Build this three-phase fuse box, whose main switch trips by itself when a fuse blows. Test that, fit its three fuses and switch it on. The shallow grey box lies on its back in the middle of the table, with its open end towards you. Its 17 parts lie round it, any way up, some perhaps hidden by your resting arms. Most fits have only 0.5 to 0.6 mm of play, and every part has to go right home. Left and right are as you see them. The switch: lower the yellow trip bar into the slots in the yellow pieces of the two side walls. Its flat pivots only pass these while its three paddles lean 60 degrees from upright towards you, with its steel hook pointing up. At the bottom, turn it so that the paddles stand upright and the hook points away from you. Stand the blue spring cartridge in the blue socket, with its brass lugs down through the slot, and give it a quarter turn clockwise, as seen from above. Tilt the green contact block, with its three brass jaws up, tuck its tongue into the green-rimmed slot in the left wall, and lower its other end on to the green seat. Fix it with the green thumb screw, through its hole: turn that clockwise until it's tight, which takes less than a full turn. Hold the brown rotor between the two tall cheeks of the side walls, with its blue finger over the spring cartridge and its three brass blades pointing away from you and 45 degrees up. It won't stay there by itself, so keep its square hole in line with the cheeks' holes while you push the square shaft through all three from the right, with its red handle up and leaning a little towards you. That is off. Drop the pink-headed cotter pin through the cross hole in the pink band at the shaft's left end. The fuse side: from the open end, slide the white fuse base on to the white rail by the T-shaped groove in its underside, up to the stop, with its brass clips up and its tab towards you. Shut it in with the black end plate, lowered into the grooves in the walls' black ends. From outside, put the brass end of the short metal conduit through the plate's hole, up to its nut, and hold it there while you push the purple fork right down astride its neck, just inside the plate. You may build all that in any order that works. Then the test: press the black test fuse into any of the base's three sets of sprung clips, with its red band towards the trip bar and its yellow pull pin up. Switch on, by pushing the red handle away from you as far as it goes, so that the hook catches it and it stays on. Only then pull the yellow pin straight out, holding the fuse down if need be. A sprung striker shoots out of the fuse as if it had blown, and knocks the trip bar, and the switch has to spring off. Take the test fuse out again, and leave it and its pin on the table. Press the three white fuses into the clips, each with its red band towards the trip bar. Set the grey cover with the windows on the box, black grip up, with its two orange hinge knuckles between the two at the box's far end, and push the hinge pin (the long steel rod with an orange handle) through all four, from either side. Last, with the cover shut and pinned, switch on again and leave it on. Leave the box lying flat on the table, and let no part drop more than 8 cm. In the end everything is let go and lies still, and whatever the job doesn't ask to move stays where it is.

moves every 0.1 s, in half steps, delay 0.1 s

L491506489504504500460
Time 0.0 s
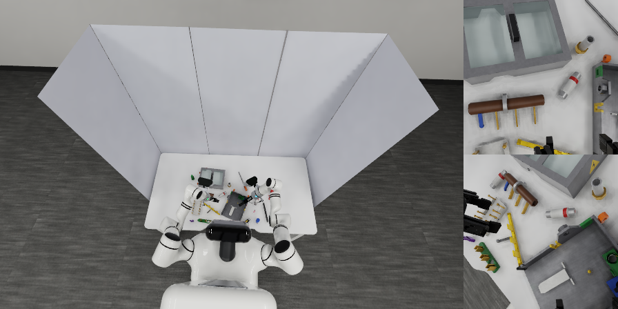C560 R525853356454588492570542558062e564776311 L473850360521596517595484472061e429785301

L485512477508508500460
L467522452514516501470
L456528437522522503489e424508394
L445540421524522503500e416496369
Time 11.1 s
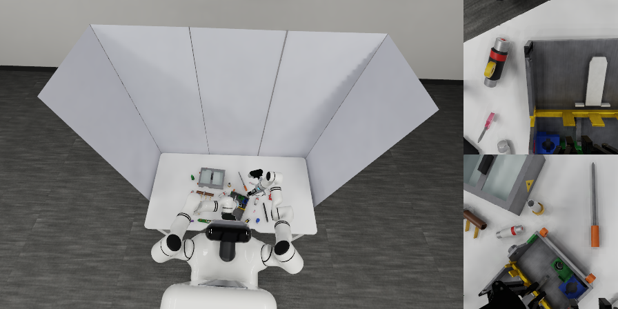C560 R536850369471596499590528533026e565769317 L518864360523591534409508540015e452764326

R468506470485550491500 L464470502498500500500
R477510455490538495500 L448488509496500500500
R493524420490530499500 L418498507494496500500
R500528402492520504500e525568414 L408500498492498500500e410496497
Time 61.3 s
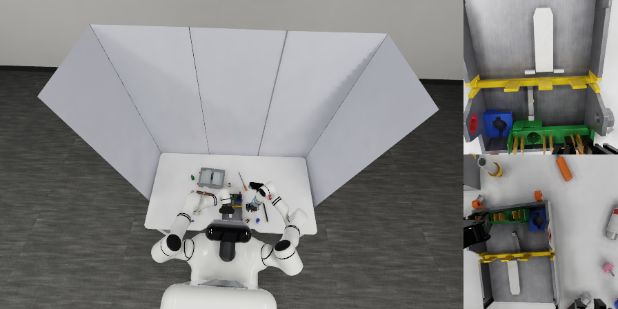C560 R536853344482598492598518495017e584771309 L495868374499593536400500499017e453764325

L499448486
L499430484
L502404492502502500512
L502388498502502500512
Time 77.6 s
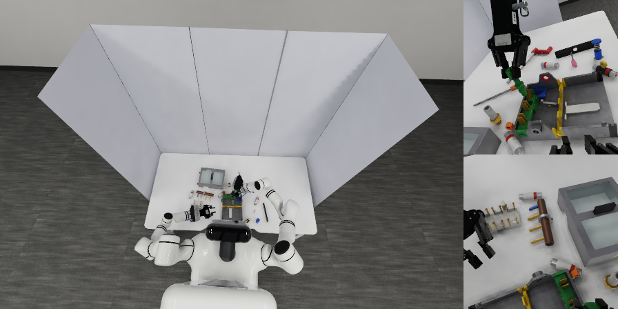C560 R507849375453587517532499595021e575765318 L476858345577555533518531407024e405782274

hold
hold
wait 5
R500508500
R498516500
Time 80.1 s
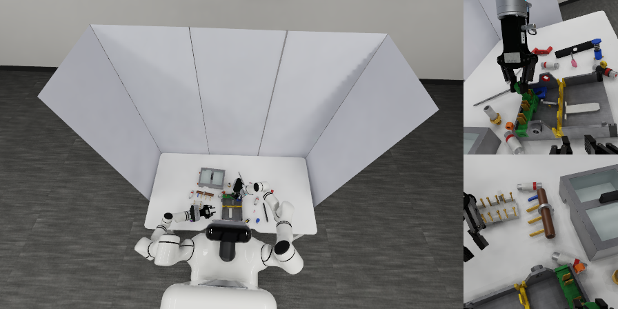C560 R506859374452586516532500595021e569768317 L476858345577555533518531407024e405782274

hold
hold
hold
hold
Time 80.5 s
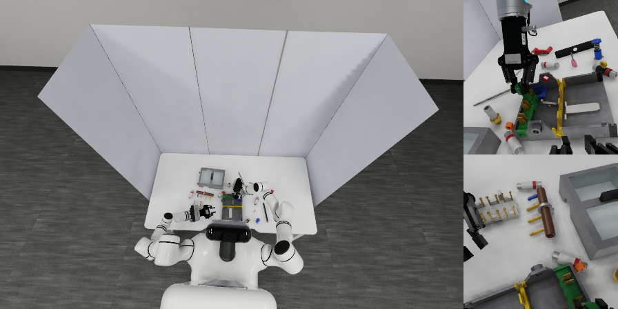C560 R506860374453586516532500595021e568768317 L476858345577555533518531407024e405782274

R498504500
R500508500
R500506500500500500514
hold
R498500500502500502496
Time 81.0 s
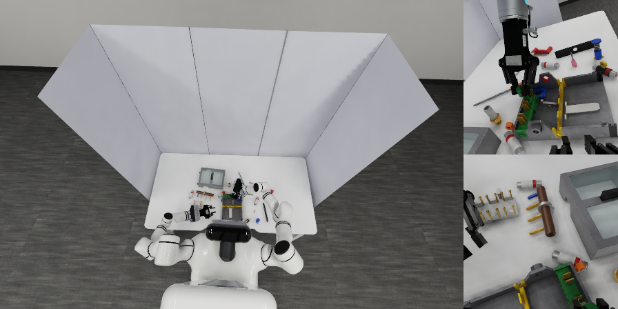C560 R506860374452586516532500595028e568769317 L476858345577555533518531407024e405782274

R500500500502500500489
R504502500500500498492
R504502500
hold
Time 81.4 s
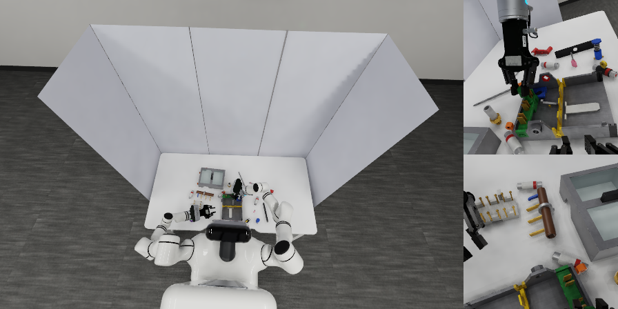C560 R506860374452586517532499595022e568769317 L476858345577555533518531407024e405782274

hold
R502504500
R502506500
R502508500
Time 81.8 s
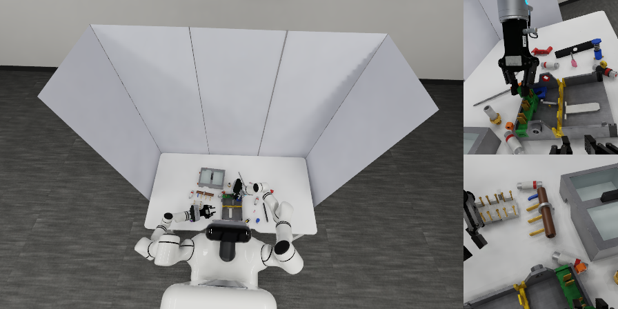C560 R506861374452586517532499595022e568769317 L476858345577555533518531407024e405782274

R500510500
R496504500
R496500500
R496500500
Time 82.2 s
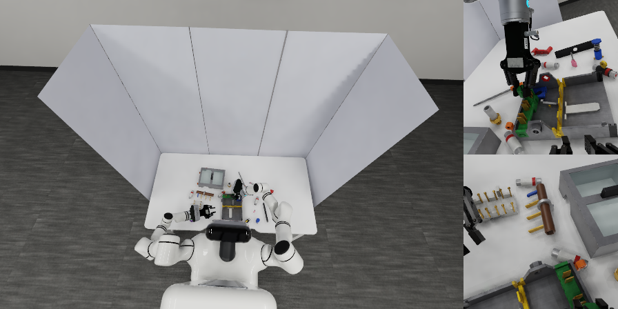C560 R507862374453586517532499595022e567769316 L476858345577555533518531407024e405782274

R496500500
R496500500
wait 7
R500500500500512502500
R500500502500524502500
R506502500500532500500
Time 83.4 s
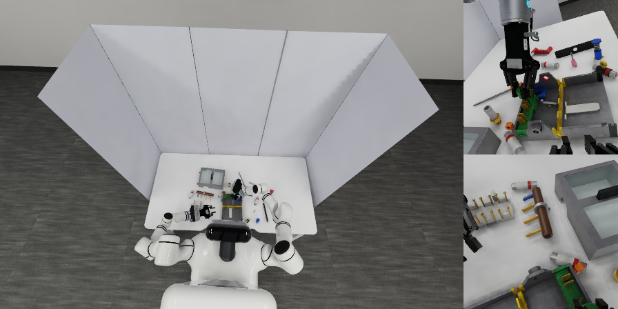C560 R505862375453586520539500592022e568770315 L476858345577555533518531407024e405782274

R506502500500538498500
R506502500502540498500
R506502500502540498500
R506502500502544498500
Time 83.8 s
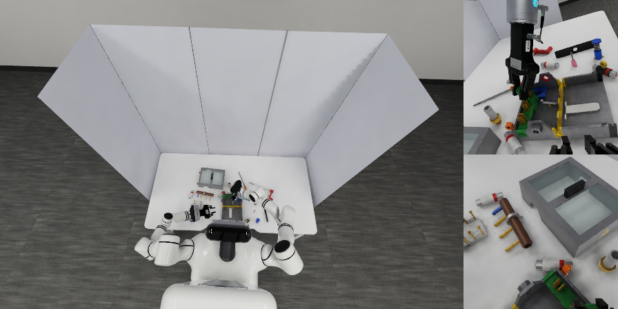C560 R506862375461586533565500576022e572773311 L476858345577555533518531407024e405782274

R502504498502548498500
R502504498502558498500
R502504496502568498500
R500506494500564498500e425514488
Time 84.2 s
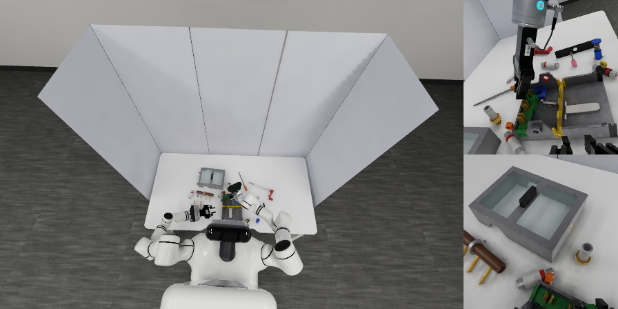C560 R507862376479586547591500541022e566779306 L476858345577555533518531407024e405782274

R500506494500560498500e427490514
R500500498500552496500
R498498498500546496500
R498496500502534496500
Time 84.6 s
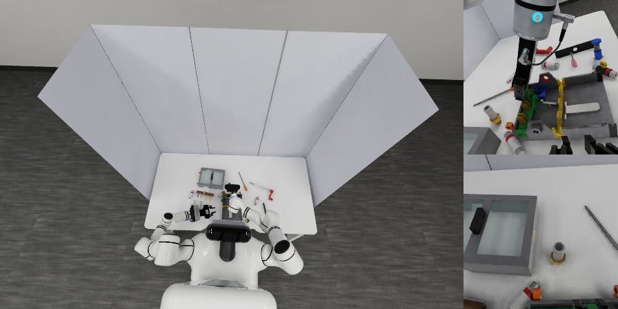C560 R508863375502586550600501495022e552777308 L476858345577555533518531407024e405782274

R498494504502520496500
R498494506500510498500
R498496504
R500498502
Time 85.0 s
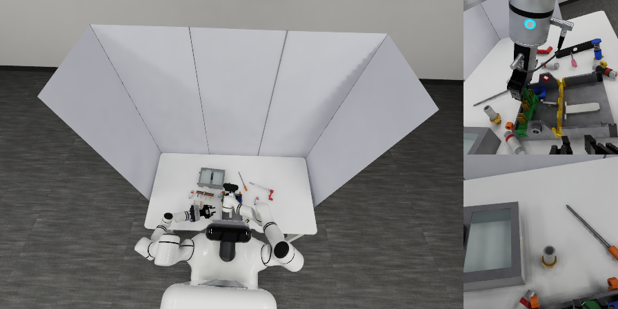C560 R508863375510586549598499481022e543769315 L476858345577555533518531407024e405782274

hold
hold
R500500502502500500508
R502500502502500500508
R502500500500500500505
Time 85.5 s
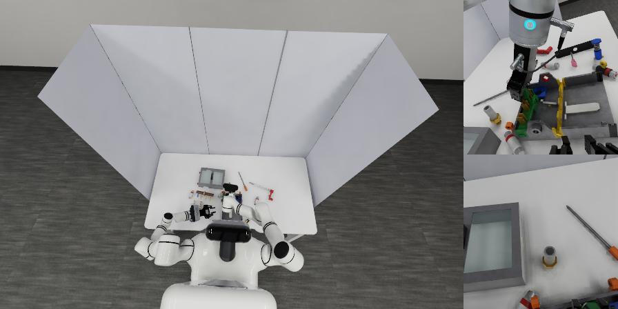C560 R508863375510586550598499481026e543769315 L476858345577555533518531407024e405782274

hold
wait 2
R500500500500488500500
R500500500500476500500
R502500504500458502500
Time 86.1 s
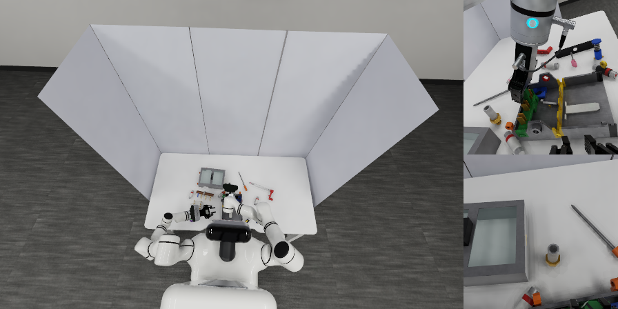C560 R507863375507586550599499488029e547769316 L476858345577555533518531407024e405782274

R502498504500442502500
R502498506500430502500
R502498506500422502500
R502496504500430504500
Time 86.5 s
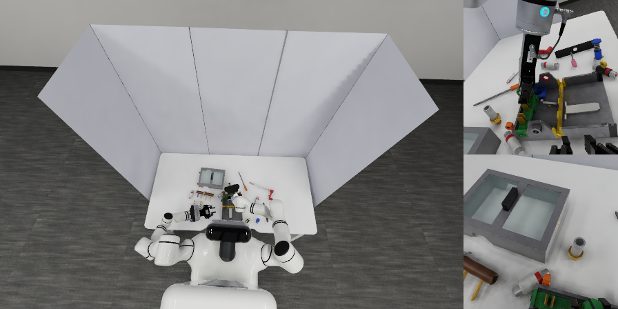C560 R506863375483586547593498537029e563766319 L476858345577555533518531407024e405782274

R502494506500440504500
R500492508500454502500
R499492510500464504500e509478511
R494492508500466504500e510500497
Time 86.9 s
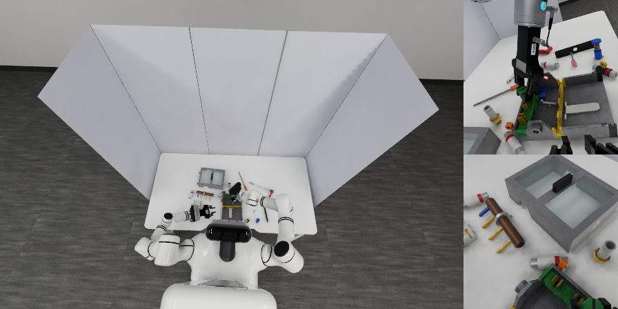C560 R507863374464586535568498573029e571758323 L476858345577555533518531407024e405782274

R498498502498472504500
R500500498496472502500
R500504492494472502500
R497506488494468502500
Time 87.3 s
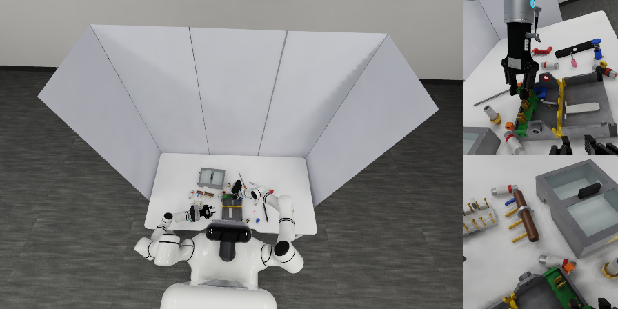C560 R506862376456586526546497589029e572760322 L476858345577555533518531407024e405782274

R497508488496464500500
R495506490496472500500
R491502490496480502500
R490500493498490502490
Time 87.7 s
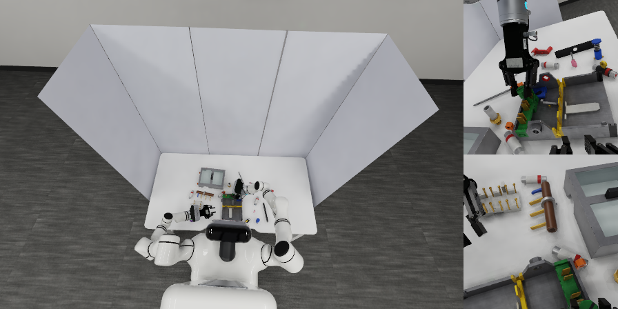C560 R507862375451586514524498597029e565763321 L476858345577555533518531407024e405782274

R490500495498498500490
R494500496500498500494
R496500498
hold
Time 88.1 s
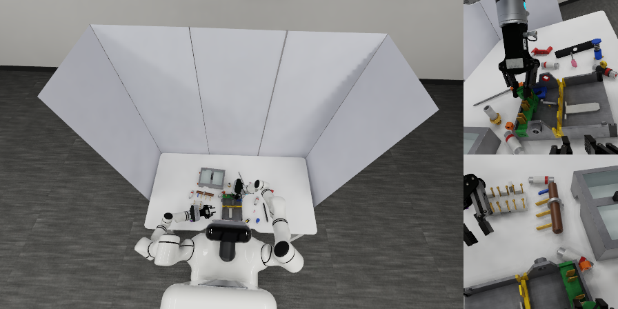C560 R506862374450586512522499598022e562764321 L476858345577555533518531407024e405782274

hold
R500502502500512500500
R500502502500524500500
R504500502500528500500
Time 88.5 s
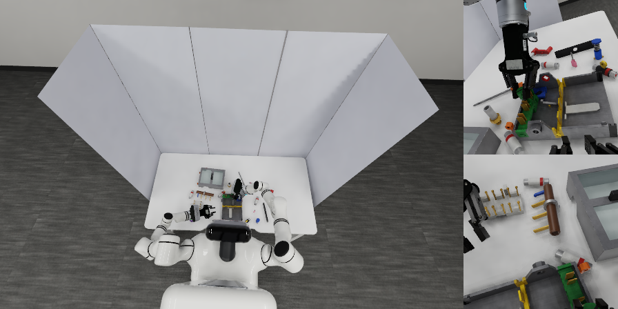C560 R505863375451586515529500596022e564763321 L476858345577555533518531407024e405782274

R506500502502532500500
R504500500502530500500
R504500500502524498500
R504500500502522498500
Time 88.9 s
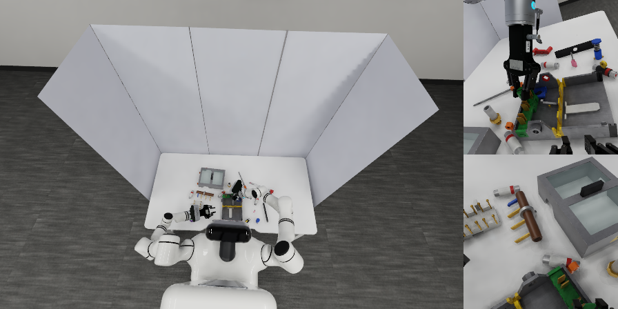C560 R506863375456586526552501585022e572761321 L476858345577555533518531407024e405782274

R502498500502522498500e506498500
R502498500502522498500e507516490
R502502498502522498500
R500502498502526498500
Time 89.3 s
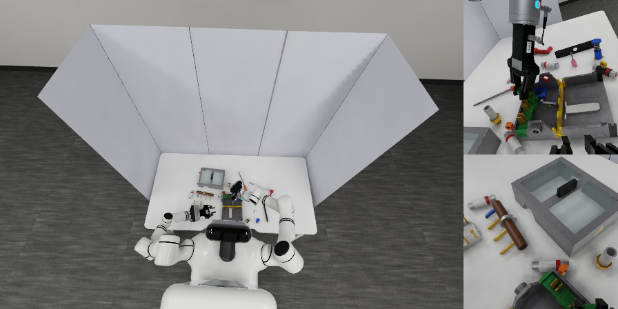C560 R507862376462586535569501573022e573761321 L476858345577555533518531407024e405782274

R500504498502530498500
R500504498502544498500
R502504498500558498500
R504506496500566496500
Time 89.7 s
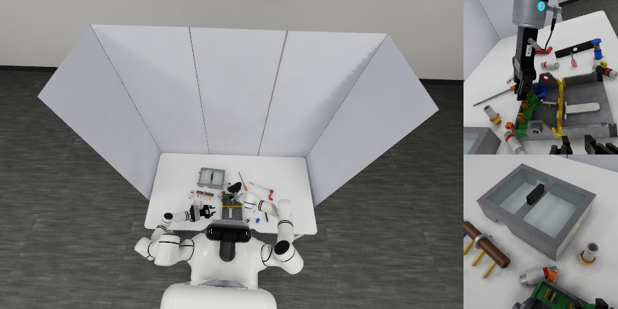C560 R507862376475586545588501547022e569767317 L476858345577555533518531407024e405782274

R504506494500574496500e408542471
R502506492500566496506e402522478
R502506492500556496500
R500504492500538498500
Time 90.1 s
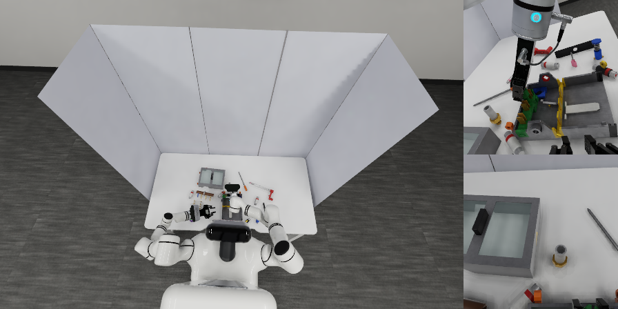C560 R508863377501586551600501497023e553773313 L476858345577555533518531407024e405782274

R498502492500524496500
R498500494498512498514
R496496498498502500508
hold
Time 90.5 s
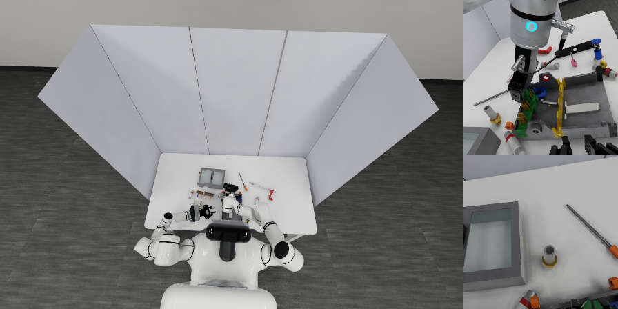C560 R508863375510586550598500481029e543769315 L476858345577555533518531407024e405782274

hold
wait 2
R500500502500488500500
R500500500500478500500
R504500502500464500500
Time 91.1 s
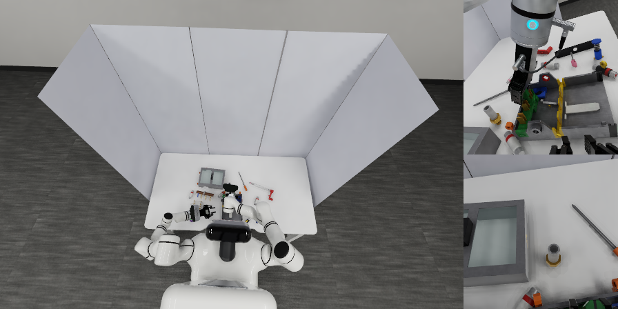C560 R507863375507586550599499488030e547769316 L476858345577555533518531407024e405782274

R502500504500450500500
R502498506500442502500
R500498504500438502500
R500498504500448504500
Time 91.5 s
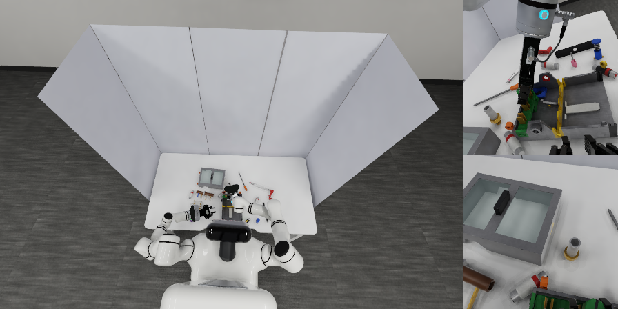C560 R507864375487586549596498528030e561767319 L476858345577555533518531407024e405782274

R502496504500458504500
R502496504500470502500
R502498506500482502500
R500498504500492500482e510508493
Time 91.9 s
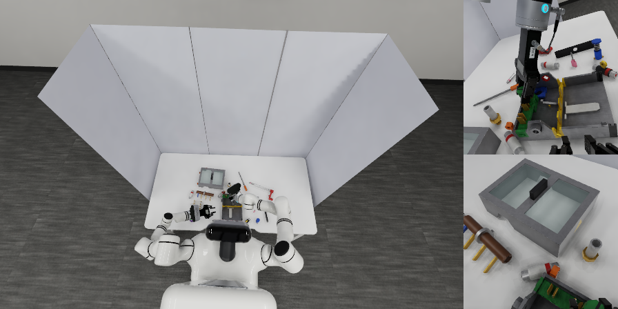C560 R507864375473586543583499555030e569762321 L476858345577555533518531407024e405782274

R502498504500500500482e507512490
R502504494498502500489
R502504494498500500492
R502504494498500500492
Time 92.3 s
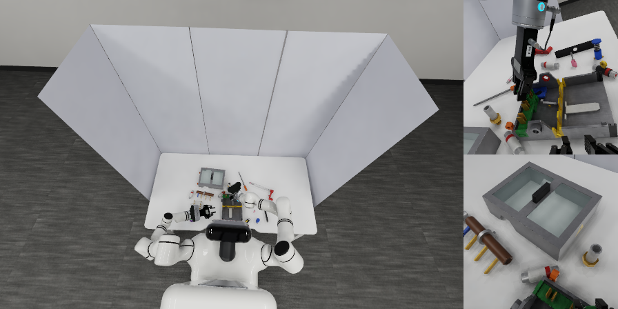C560 R506862376471586543582499557021e570763320 L476858345577555533518531407024e405782274

R502504496498502500492
R502504496498514500490
R502504496500524500490
R504504496500538498490
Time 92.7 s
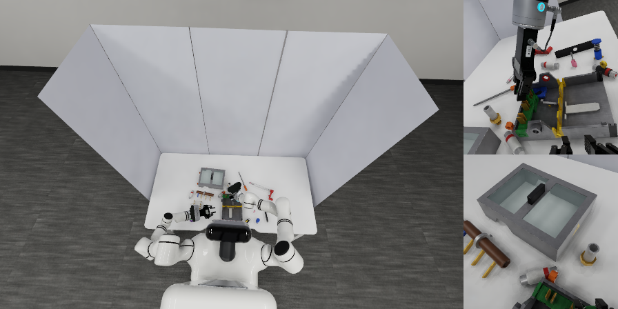C560 R507863376474586545586500551021e569764320 L476858345577555533518531407024e405782274

R504504496498554498490
R502504496500552498490
R502504494500546498490
R500504494498534500490
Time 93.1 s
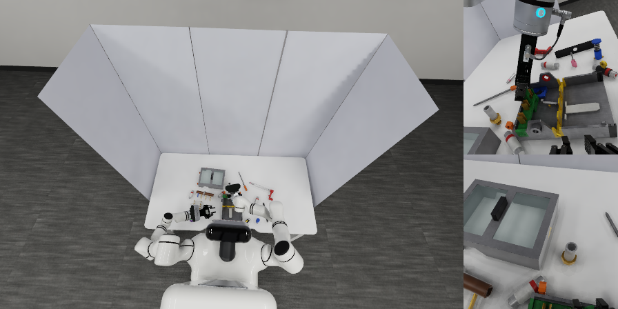C560 R508863376492586551599500517023e560770317 L476858345577555533518531407024e405782274

R498504494498522498490
R498504494498510500490
R496502494
R498502496
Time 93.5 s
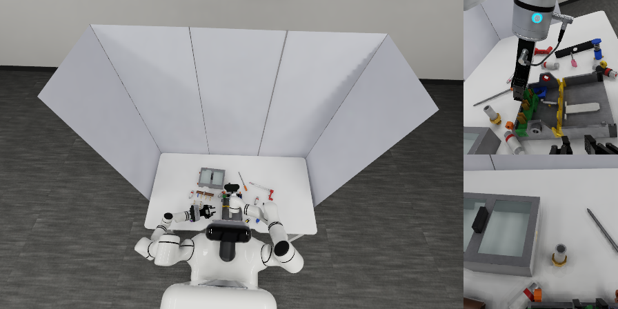C560 R508863376499586552600499503023e554771316 L476858345577555533518531407024e405782274

R498502496
R498502496
R498502496
R498502496
R498502496
R498502496
R498502496
R498502496
R498502496
R498502496
R498502496500502500514
R498502496500502500507
hold
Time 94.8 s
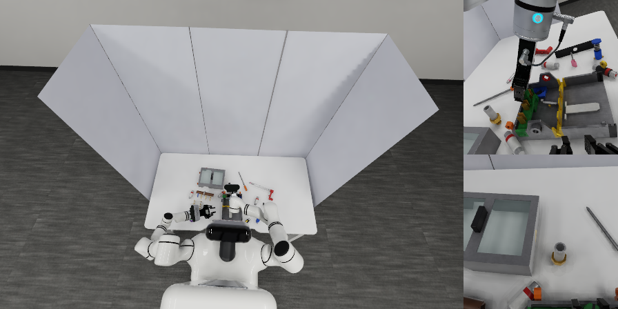C560 R508863376499586551600499502028e554771315 L476858345577555533518531407024e405782274

R498496506
R500496506
R500496506
R500484496
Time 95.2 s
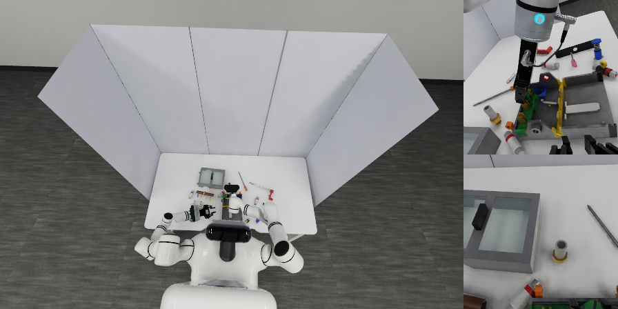C560 R508863375499586551600499503030e554771315 L476858345577555533518531407024e405782274

R501470486
R504448472500498500508
R504432462500498500508
R522420463498494498506
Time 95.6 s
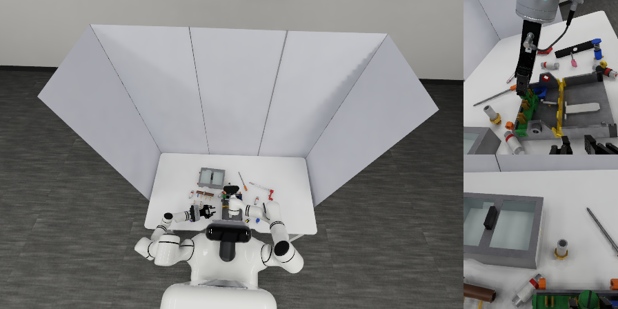C560 R507855370498586551600499504034e558769317 L476858345577555533518531407024e405782274

R534412464496488496500e556456529
R558410468494480494500e578444527
R569408474494470492500
R588424469493468490500
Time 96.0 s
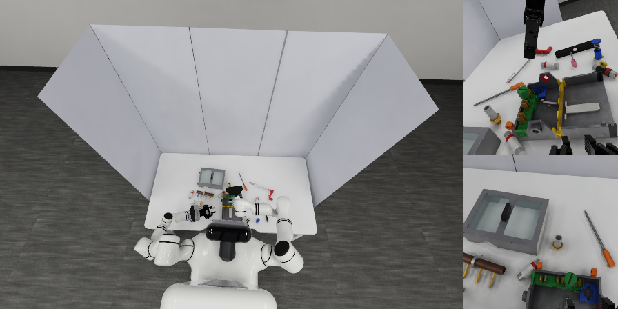C560 R513837361493589546598498519037e571761321 L476858345577555533518531407024e405782274

R594440458491464490500
R599464448490462493500
R601480444492460494500
R600502438492462496500e619456413
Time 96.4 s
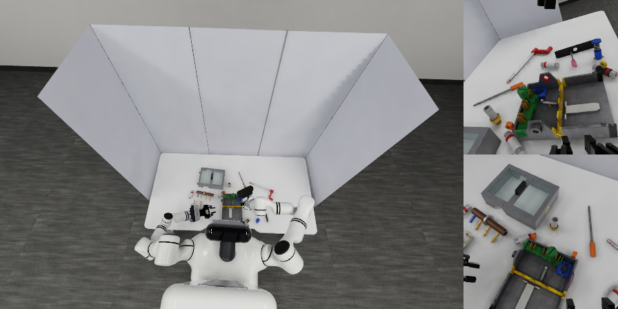C560 R529827350485592537587495549037e594748317 L476858345577555533518531407024e405782274

R598514438492464496500e606460397
R594542434492466496500
R586558439494468498500
R579576443494474500500
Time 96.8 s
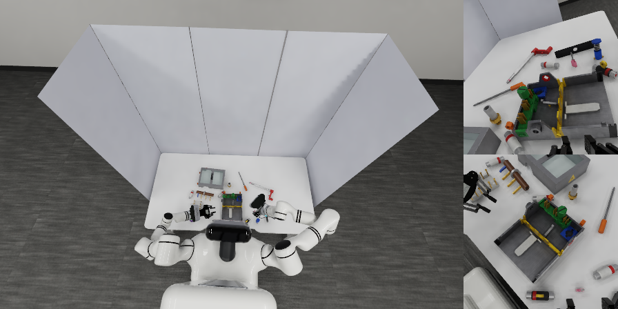C560 R546832337476594526567496574037e613741299 L476858345577555533518531407024e405782274

R569582452496476500500
R554574461496482500500
R542562469496486502500
R527542482498490502500
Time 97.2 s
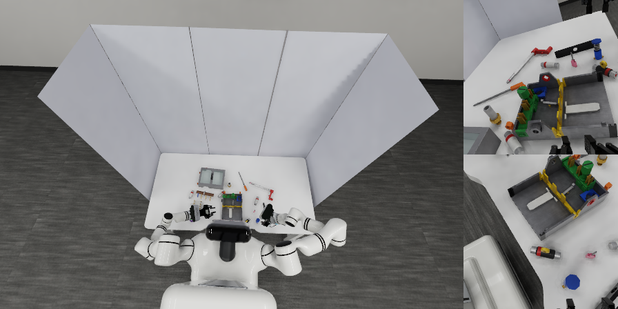C560 R559848327472594518551499586037e618739288 L476858345577555533518531407024e405782274

R519526489500496502500e503508488
R506512496e501508490
R502506496
R498500500
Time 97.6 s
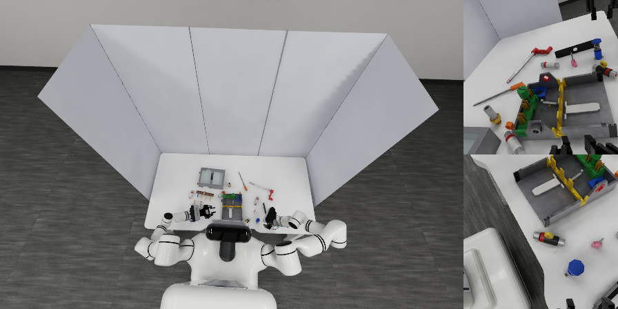C560 R562853325471594517548499588037e619740286 L476858345577555533518531407024e405782274

hold
hold
R490502505
R479506511
R461512522500498500500
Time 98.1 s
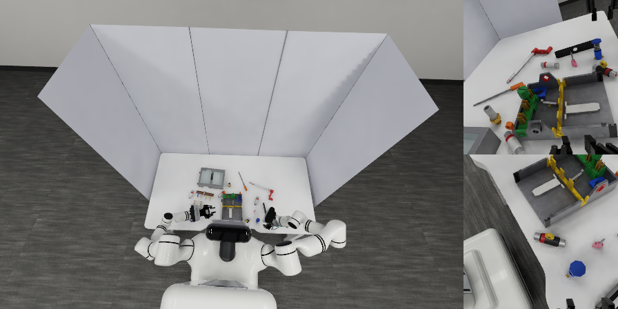C560 R561854325471594517549500587037e618742287 L476858345577555533518531407024e405782274

R450516529
R455526525
R467536516500496500500
R482534505
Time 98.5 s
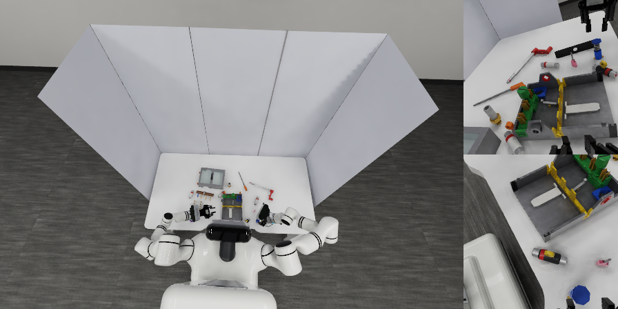C560 R553858330471594516548500588037e614749292 L476858345577555533518531407024e405782274

R484524505
R490518505
R492514504
R496506502500500500475
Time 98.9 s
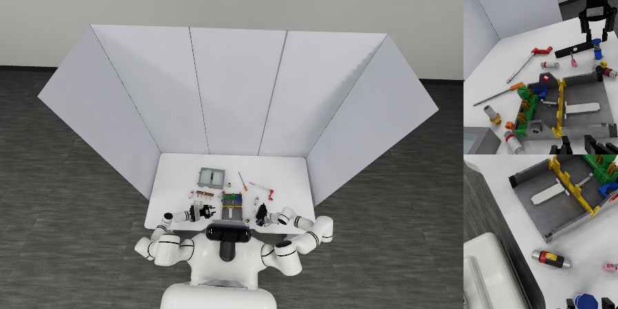C560 R551863331471594516547500588037e612753294 L476858345577555533518531407024e405782274

R498502500500500500475
R498500500500498500485
R498500500500498500489
R500500502500500500489e502506492
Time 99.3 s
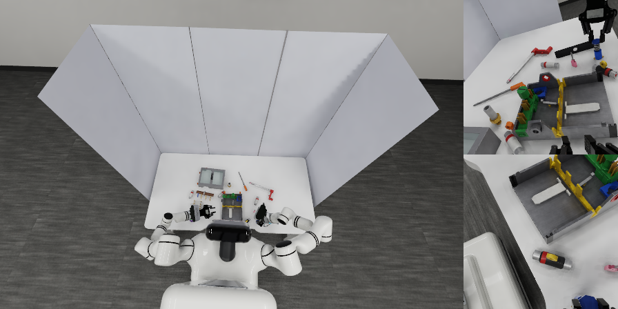C560 R551864331471594515547500588024e611754294 L476858345577555533518531407024e405782274

R500500502500500500489e502506492
hold
hold
hold
